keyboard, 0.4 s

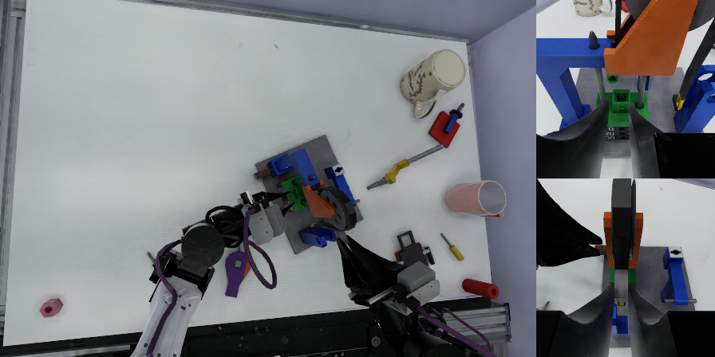R 257 500 -46, -40 19 90, 91 -1 41, 12. L 173 563 33, 91 -3 40, 40 0 -91, 18. Camera 700, 23 97 12, 97 -23 0

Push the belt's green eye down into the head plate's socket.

R> a1 w1 x12 L> f1
